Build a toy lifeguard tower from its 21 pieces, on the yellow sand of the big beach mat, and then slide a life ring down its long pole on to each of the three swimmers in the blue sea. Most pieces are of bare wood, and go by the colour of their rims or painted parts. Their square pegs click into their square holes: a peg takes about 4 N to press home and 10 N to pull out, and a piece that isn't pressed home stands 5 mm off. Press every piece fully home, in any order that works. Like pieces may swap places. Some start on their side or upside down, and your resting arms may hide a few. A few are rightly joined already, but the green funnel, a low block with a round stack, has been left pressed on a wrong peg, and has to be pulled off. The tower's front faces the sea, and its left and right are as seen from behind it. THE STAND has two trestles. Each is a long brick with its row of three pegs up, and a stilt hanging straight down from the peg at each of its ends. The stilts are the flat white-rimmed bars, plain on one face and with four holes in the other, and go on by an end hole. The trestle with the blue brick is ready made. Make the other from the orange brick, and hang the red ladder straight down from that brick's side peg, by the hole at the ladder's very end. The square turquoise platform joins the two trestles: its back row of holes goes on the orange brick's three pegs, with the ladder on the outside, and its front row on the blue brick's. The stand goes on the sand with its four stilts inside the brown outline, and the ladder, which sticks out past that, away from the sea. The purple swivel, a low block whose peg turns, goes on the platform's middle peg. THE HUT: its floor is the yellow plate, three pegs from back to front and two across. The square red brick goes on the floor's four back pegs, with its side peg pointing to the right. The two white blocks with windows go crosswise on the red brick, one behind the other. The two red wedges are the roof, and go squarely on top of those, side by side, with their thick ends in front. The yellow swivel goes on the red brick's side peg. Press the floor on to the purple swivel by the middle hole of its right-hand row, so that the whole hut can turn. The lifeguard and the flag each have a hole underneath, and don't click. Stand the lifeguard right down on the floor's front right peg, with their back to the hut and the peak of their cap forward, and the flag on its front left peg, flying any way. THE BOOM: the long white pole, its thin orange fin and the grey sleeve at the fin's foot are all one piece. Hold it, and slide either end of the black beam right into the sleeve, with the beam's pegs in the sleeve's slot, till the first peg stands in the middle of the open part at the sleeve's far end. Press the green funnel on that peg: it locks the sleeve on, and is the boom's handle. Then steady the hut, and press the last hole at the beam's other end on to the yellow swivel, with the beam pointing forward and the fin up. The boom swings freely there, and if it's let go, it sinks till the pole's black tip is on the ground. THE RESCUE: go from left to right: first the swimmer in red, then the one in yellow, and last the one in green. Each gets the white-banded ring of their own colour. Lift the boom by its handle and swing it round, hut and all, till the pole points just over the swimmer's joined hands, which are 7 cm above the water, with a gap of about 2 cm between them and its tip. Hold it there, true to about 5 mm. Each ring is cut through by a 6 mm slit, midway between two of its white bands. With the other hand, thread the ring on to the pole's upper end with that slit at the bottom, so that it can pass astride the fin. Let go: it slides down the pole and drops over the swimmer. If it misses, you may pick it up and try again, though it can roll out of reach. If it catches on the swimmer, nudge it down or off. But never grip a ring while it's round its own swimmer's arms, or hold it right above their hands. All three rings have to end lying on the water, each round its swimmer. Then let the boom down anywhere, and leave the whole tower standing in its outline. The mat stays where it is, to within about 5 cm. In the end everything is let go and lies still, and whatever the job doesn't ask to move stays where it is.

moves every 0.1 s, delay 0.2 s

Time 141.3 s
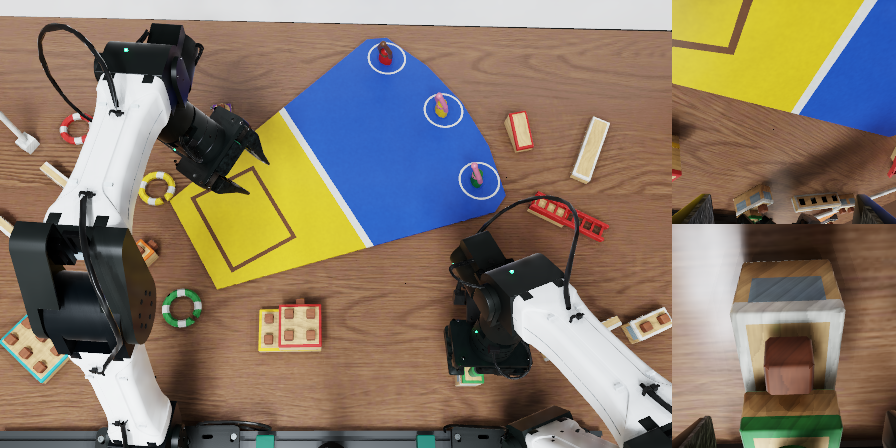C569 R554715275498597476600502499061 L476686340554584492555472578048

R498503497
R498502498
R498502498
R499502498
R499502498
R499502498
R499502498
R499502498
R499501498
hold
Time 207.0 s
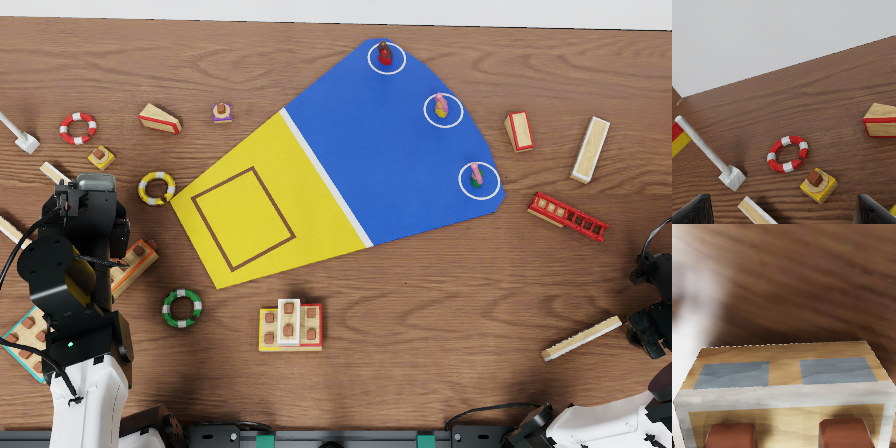C569 R627720292500600501592500539091 L419677333473523594590541516048

R499506500
R498506499
R498505499
R498505500
R498505500
R499505500
R499504500
R499505500
R499504500
R498504500
R499504500
R499504500
R498504500
R498504500
R499504500
R499505500
R499504500
R499504500
R499504500
R499504500
R499504500
R499503500
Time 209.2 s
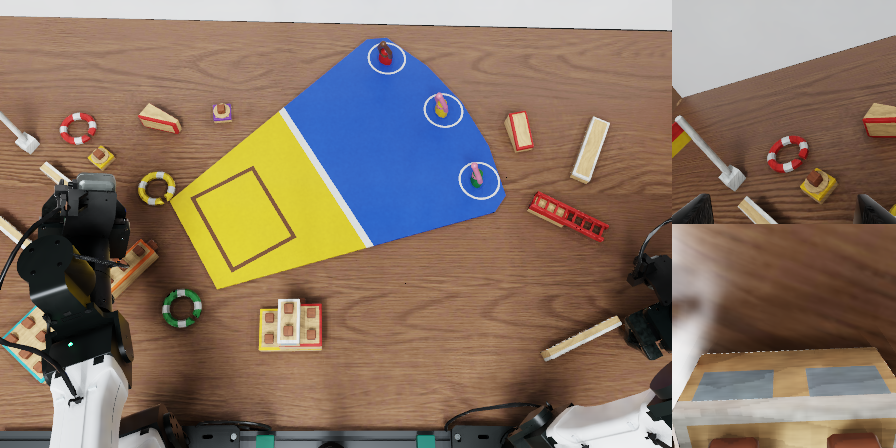C569 R627721292499600501592500539091 L419677333473523594590541516048

hold
hold
R500501501500500500460
R500501501500500500460
R500500501500500500460
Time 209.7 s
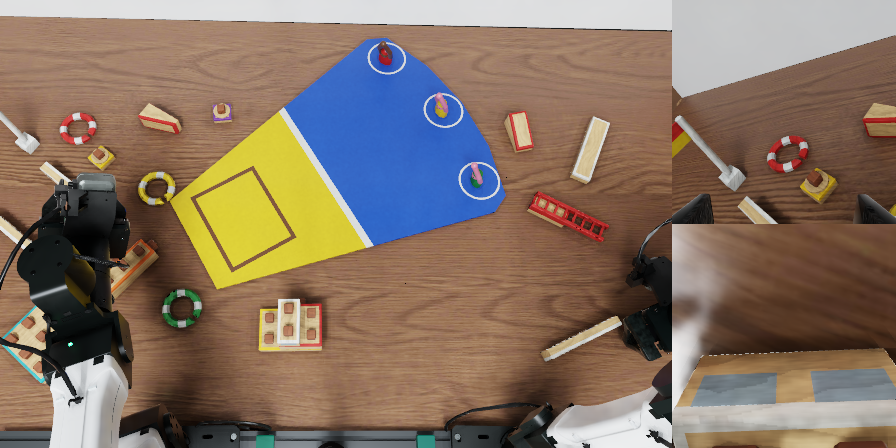C569 R627722292499600500592501538081 L419677333473523594590541516048

R500500501500500500460
R500500501500500500460
R500500501500500500460
hold
hold
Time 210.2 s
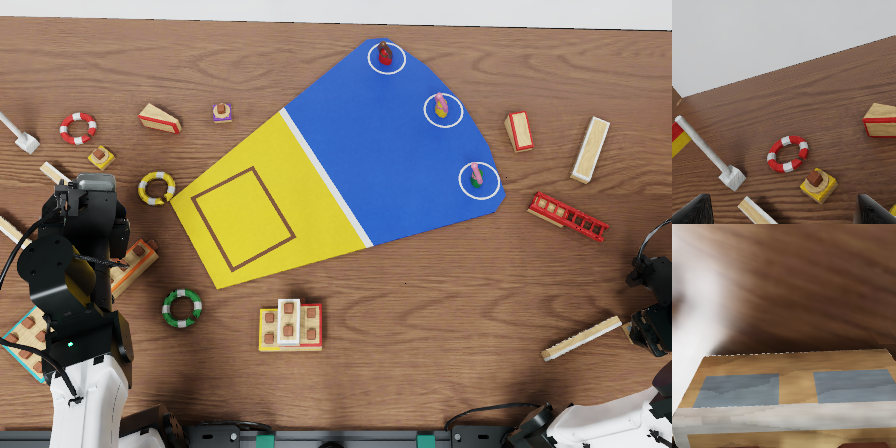C569 R627722292498600500592502538063 L419677333473523594590541516048

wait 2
R503487504502500498490
R507475507504500496490
R506462510504499495490
R505451514505498494490
R493448527507494494490
R481451538507490495490
R462455550508486496490
R450458556508484496490
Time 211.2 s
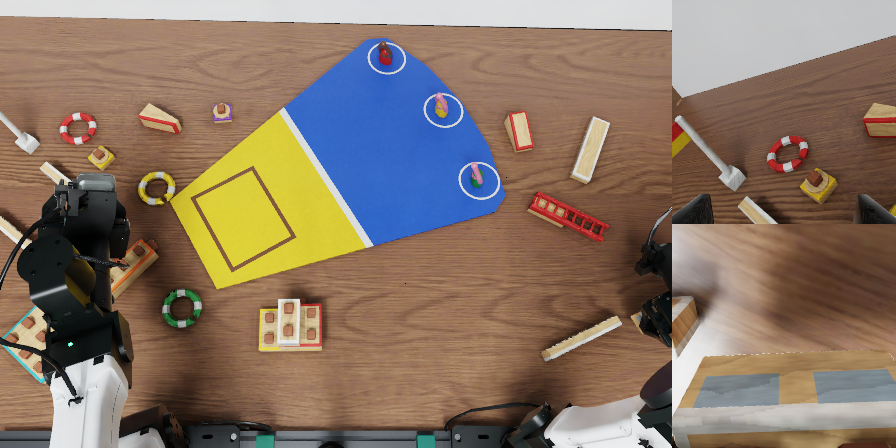C569 R625711295499600500591501542063 L419677333473523594590541516048

R438463554509483497490
R433468550510483498490
R427474542510484500490
R423478538510484501490
R417480529510484503490
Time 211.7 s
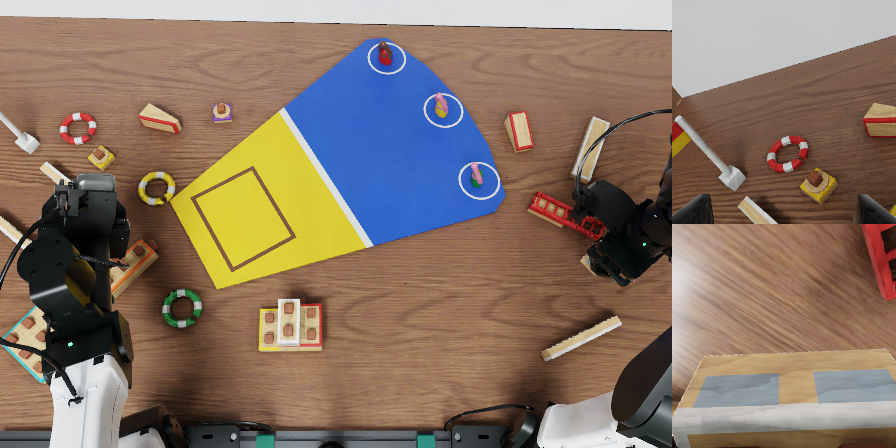C569 R602700317502600505575495566063 L419677333473523594590541516048

R414480522509484504490
R413480513509484505490
R412480508510484505490
R412480499509484507490
R412479492508484507490
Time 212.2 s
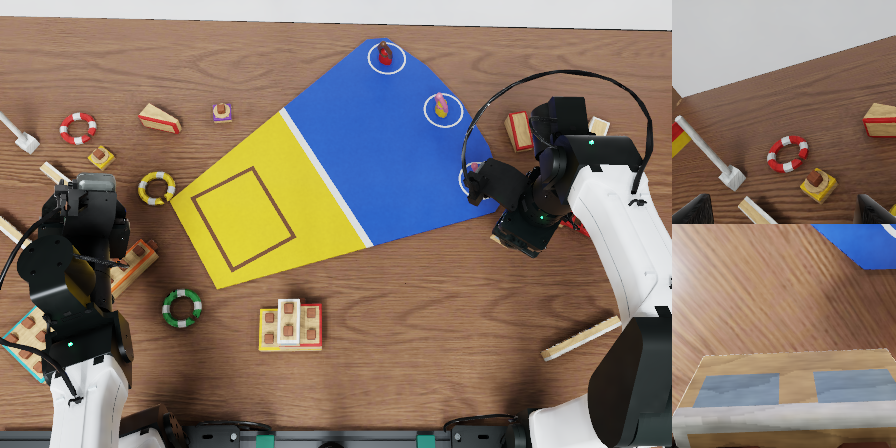C569 R567699326499600509553493584063 L419677333473523594590541516048

R414478483507485508490
R415479476507485509490
R419481466505485510490
R423481459504484510490
R428481451503484510490
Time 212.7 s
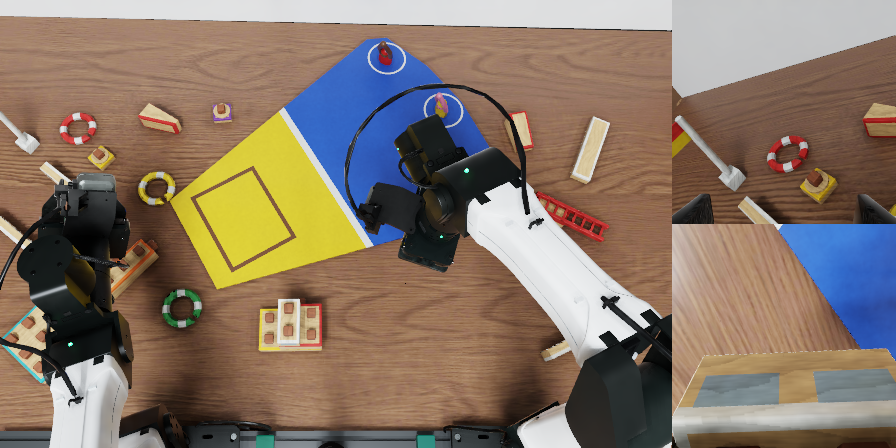C569 R532697319493599511528491596063 L419677333473523594590541516048

R431481446502484510490
R444490449500487507490
R454499455498490505490
R470508471496495501490
R482516483495498498490
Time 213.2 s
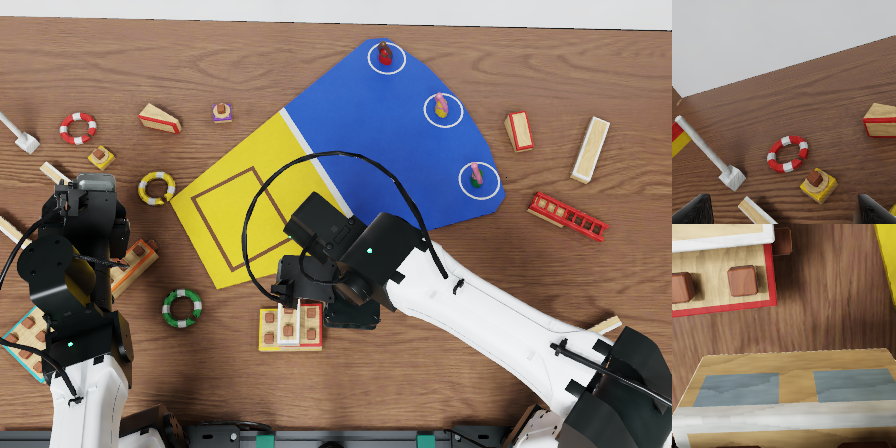C569 R505697299487599508502492600063 L419677333473523594590541516048

R490514494496500498490
R492509497497500499490
R492502498
R492499499
R491495499500499503490
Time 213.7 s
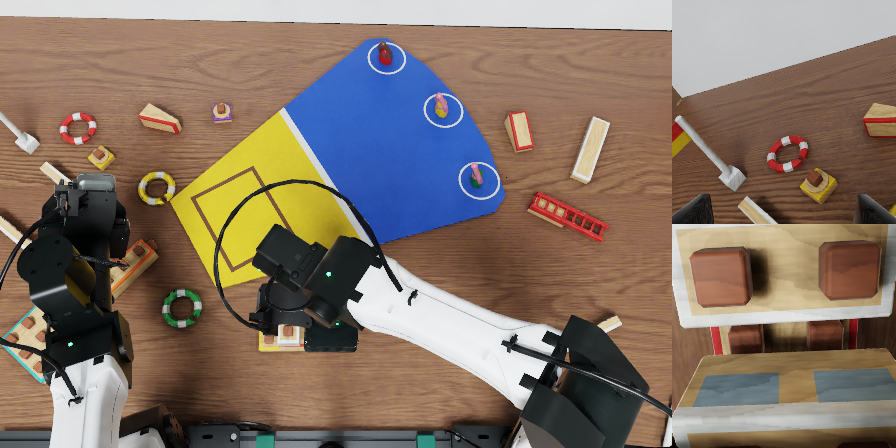C569 R501705293493600502499498600063 L419677333473523594590541516048

R491494499500499504490
R491494499500499504490
R492494500500499504490
R492494499500499503490
R492494499500499503490
R492493499500499503490
R492493500500499503490
R492493500500499503490
R492493500500499503490
R492493500500499504490
R492493500500499504490
R494494499500499503490
R494494499500499503490
R494494499500499503490
